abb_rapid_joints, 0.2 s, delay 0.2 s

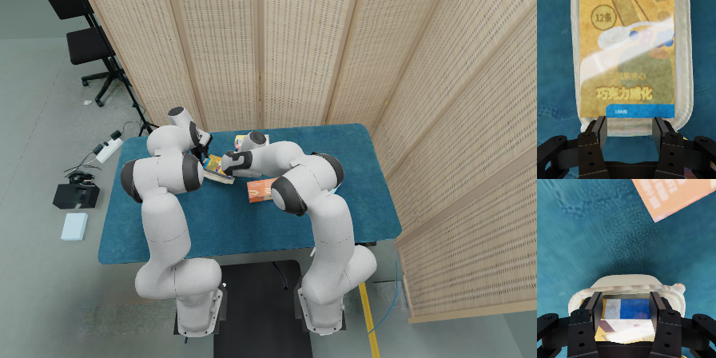R joints 27 31 5 -115 30 159 71, 558 111 83, 12 33 -94, -93 37 1, 42. L joints 4 30 1 -107 -15 133 82, 621 275 94, -5 -18 -98, -93 37 -2, 42. Camera -187 -4 1255, 51 -3 -86, -3 -100 2
T_ROB_R: MoveAbsJ [27.5,30.8,4.7,-114.8,29.9,159.1,71.4], vmax, fine, tool0;
T_ROB_R: g_MoveTo 42.3;
T_ROB_L: MoveAbsJ [4.1,30.4,1.3,-107.2,-14.6,132.6,82.1], vmax, fine, tool0;
T_ROB_L: g_MoveTo 42.5;

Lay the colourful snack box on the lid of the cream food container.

T_ROB_R: MoveAbsJ [25.2,27.7,6.6,-118.7,32.2,161.2,68.8], vmax, fine, tool0;
T_ROB_R: g_MoveTo 59.3;
T_ROB_L: MoveAbsJ [5.1,33.0,1.8,-102.6,-13.8,129.5,83.2], vmax, fine, tool0;
T_ROB_L: g_MoveTo 59.7;
